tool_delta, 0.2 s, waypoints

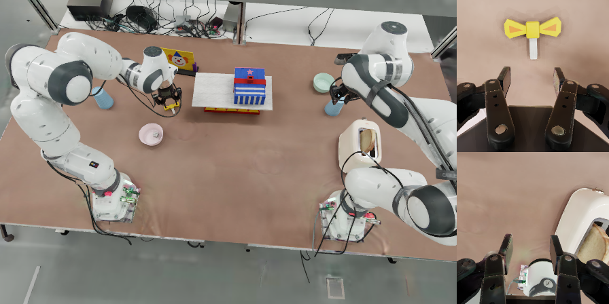R 461 843 593, 0 100 0, 99 0 12, 40. L -272 1100 745, 1 100 -1, 94 0 35, 50. Camera 1190, 2 92 40, 100 -2 0

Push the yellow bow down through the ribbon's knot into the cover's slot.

R500500500500500500499 L508503520500501495500
